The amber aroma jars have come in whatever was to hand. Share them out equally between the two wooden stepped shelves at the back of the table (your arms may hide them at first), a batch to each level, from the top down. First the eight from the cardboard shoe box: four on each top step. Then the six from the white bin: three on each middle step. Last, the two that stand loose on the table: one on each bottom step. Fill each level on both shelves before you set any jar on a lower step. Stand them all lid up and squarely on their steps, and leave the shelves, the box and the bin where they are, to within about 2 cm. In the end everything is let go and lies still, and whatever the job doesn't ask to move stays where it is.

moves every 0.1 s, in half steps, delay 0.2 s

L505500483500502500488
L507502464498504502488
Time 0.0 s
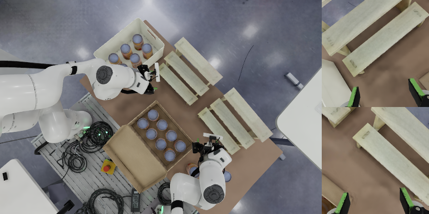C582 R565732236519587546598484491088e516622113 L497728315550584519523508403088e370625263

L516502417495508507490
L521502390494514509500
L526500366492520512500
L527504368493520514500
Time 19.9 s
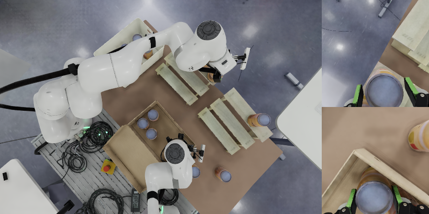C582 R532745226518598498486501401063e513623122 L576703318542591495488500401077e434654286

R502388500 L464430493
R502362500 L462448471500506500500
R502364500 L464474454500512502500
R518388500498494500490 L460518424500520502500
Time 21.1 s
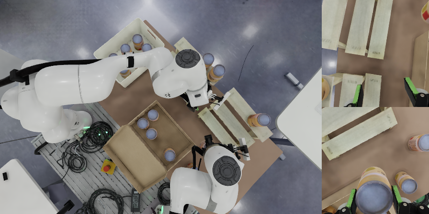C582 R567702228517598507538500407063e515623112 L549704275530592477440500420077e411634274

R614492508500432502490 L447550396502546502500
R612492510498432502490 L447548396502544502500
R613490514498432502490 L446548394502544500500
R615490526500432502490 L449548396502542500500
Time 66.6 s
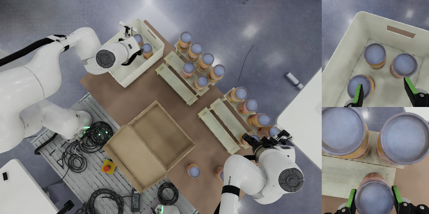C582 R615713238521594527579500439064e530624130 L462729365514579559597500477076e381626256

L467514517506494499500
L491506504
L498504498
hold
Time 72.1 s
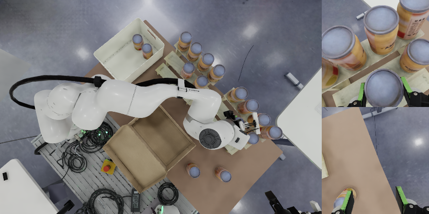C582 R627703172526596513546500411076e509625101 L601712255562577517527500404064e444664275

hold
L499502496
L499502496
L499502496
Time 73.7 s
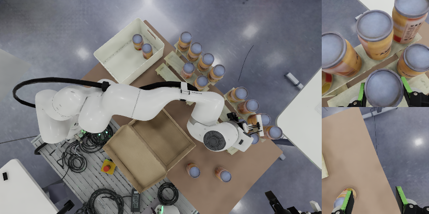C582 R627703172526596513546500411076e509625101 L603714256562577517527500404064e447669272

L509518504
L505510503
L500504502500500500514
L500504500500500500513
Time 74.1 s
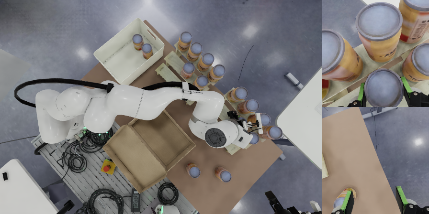C582 R627703172526596513546500411076e509625101 L605718258562577518527501404064e449672272

L500502500500500500513
L500500500500500500505
L494486499
L487470496
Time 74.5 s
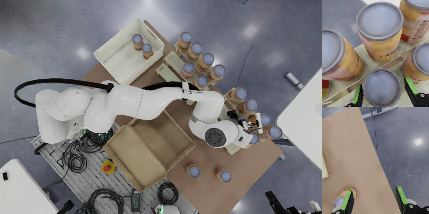C582 R627703172526596513546500411076e509625101 L605718258562577518527501404077e448671272

L471442500
L458424506
L443440530499502504500
L434468548497504507500
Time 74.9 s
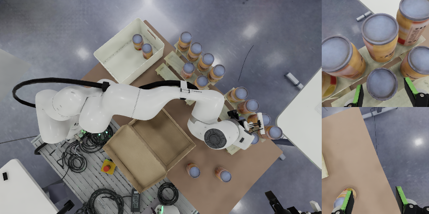C582 R627703172526596513546500411076e509625101 L601706258562576518527501404076e444664274

L417504574496506509500
L405512586496508511500
L394516590496508513500
L397514586496510513500
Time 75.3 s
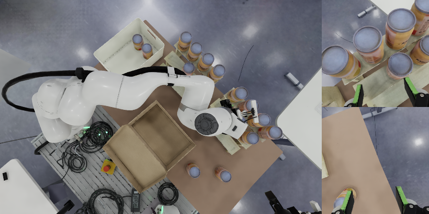C582 R627703172526596513546500411076e509625101 L585703273558580515524501403076e431650281

L398516583497512515500
L399516587495510517500
L399512587495510517500
L399514585496512519500
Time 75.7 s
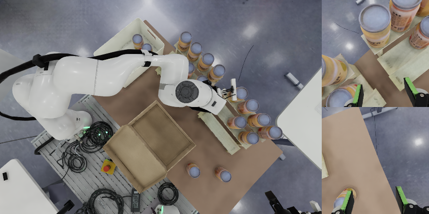C582 R627703172526596513546500411076e509625101 L565705292550586510518501402076e415638285

L399514585496512519500
L401514585498512519500
L401518585497510517500
L401522585497510517500
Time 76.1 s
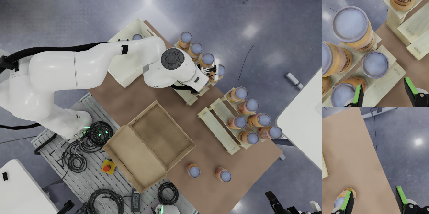C582 R627703172526596513546500411076e509625101 L544707312538592505510501400076e404633283

L403528585498512519500
L403532587498510519500
L405534586499510516500
L405534586501510516500
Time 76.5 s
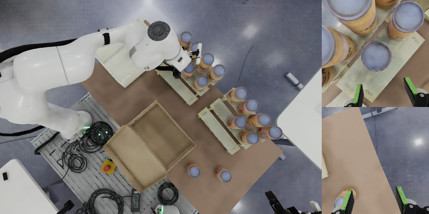C582 R627703172526596513546500411076e509625101 L524712330526596501503500400076e398630280

L405532584499508516500
L405532586499508515500
L405536588500508512500
L407542588500508512500
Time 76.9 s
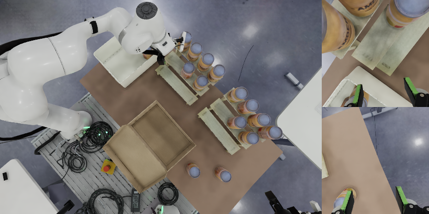C582 R627703172526596513546500411076e509625101 L504718349516599500496500400076e396630283

L426554568500506510500
L442562556499504506500
L467552531
L481536516
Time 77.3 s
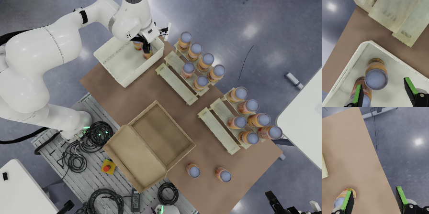C582 R627703172526596513546500411076e509625101 L487728365510600499492500400076e395631287

L495514503
L496506501
L498504500
hold
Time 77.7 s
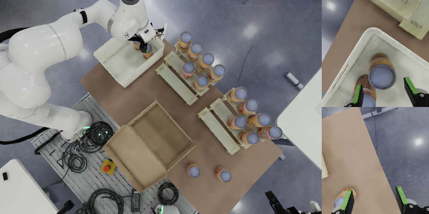C582 R627703172526596513546500411076e509625101 L485732367510600499492500400076e395632290

L500504498
L500504498
L500504498
L498504498
L498504498
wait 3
L500518498500500502500
L502534498
L504556499502500502500
L502566502
L500552502
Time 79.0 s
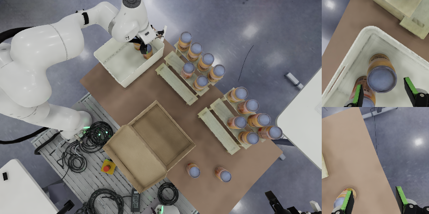C582 R627703172526596513546500411076e509625101 L485739366508600500492500400076e395632291

L500532502
L500510502500500502468
L500504500500500502468
L500502500500500500471
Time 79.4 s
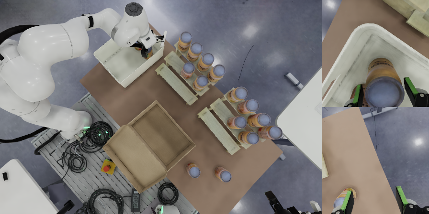C582 R627703172526596513546500411076e509625101 L485746367508600500492501400073e396634295

L498498500500498500480
L498480502500498500480
L500464500500500500480
L503420495
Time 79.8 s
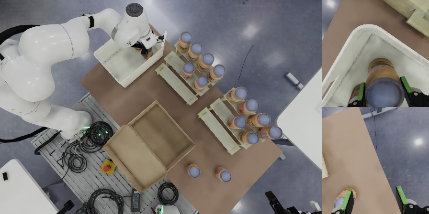C582 R627703172526596513546500411076e509625101 L485746367508600501492501400064e396633293

L507390493
L514366487498496500490
L517366484498494500490
L529388480498492500490
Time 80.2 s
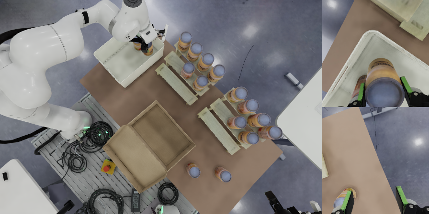C582 R627703172526596513546500411076e509625101 L486725366508600501493502400064e395631288

L534404475498490500490
L557444460498478500490
L576472450498468500490
L600510439500460500490
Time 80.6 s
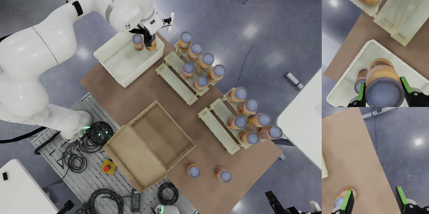C582 R627703172526596513546500411076e509625101 L494705360508600501503501400064e396631285

L608526436500454500490
L597534442500462500490
L582534451500472502490
L550522476500482500490
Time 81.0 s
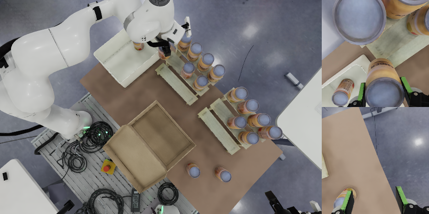C582 R627703172526596513546500411076e509625101 L515710346508600503532500405064e402634289

L534512485500492500490
L511502496
L504498501
hold
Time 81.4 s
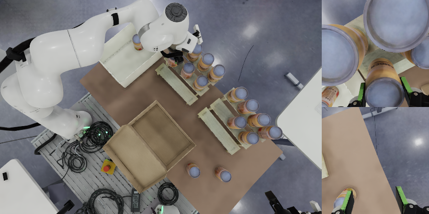C582 R627703172526596513546500411076e509625101 L523713342507600503540500408064e407637293

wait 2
L505508507
L513516516
L516526517
L515526513
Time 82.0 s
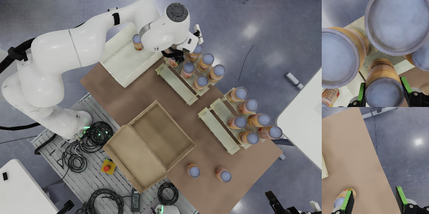C582 R627703172526596513546500411076e509625101 L524715343507600503540500408064e408638294

L507518505
L504510501
L500504502502500498514
L500502502502500498512
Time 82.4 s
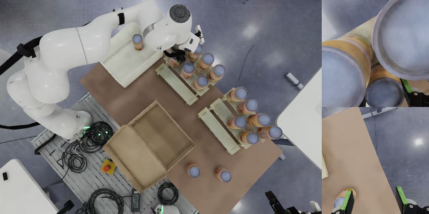C582 R627703172526596513546500411076e509625101 L525719345507600503540500408064e410640296

L498500500502500500512
L498498498500500500505
L496482499
L496462499
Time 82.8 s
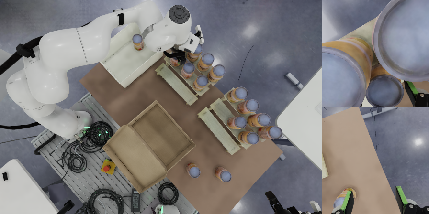C582 R627703172526596513546500411076e509625101 L526719345508600504540501408076e410640296

L482434504500496500500
L473424509500494500500
L449454529501484496500
L431490544502476491500
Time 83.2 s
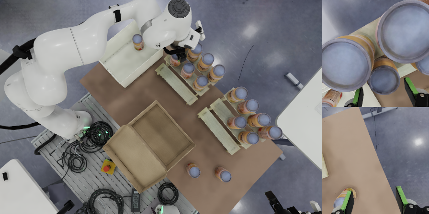C582 R627703172526596513546500411076e509625101 L523707346508600505542501409076e407637293

L406536561507460486500
L397552567513450481500
L393564568517444482500
L395570568519440482500
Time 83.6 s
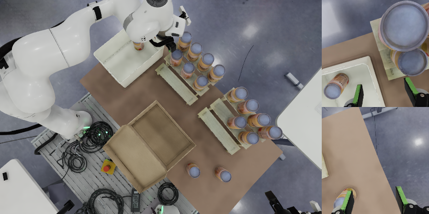C582 R627703172526596513546500411076e509625101 L506710359514598513566501425076e399632285

L399570569520442486500
L398570571520446490500
L405560566517456495500
L418552559515466495500
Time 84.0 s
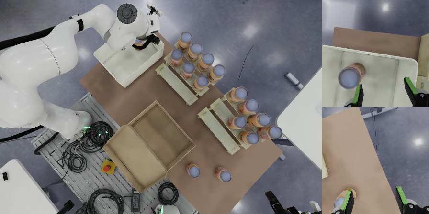C582 R627703172526596513546500411076e509625101 L484724374514594532592500460076e392628277

L446534537509480496500
L464524523504492499500
L489510506
L495504503
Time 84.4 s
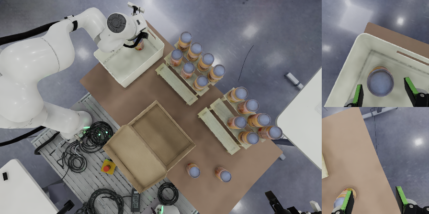C582 R627703172526596513546500411076e509625101 L471732383510591540597500475076e390628278

hold
hold
L500518500502500498500
L500536500
L500560502
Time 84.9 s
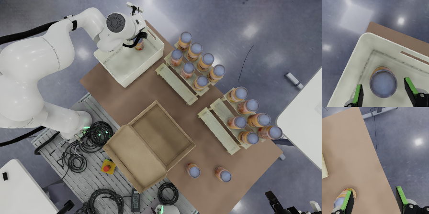C582 R627703172526596513546500411076e509625101 L471732383510591541597500476076e391628280

L501566504
L501550504
L498532500
L496510501502498500468
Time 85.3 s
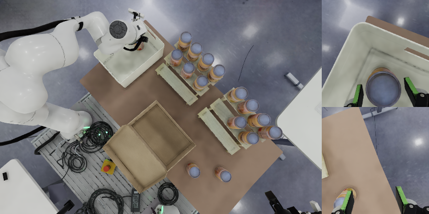C582 R627703172526596513546500411076e509625101 L471745383511591541597500475076e392630285

L498506498502498500468
L500502500500500500471
L500500500500500500480
L502482498500500500480
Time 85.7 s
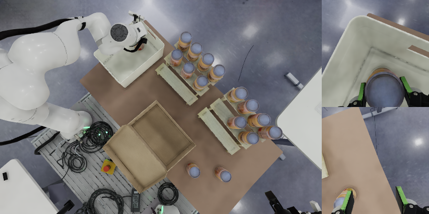C582 R627703172526596513546500411076e509625101 L471746383510590542597500476064e392630286

L505464495500502500480
L520424478
L535398460498504500490
L554386442498510502490
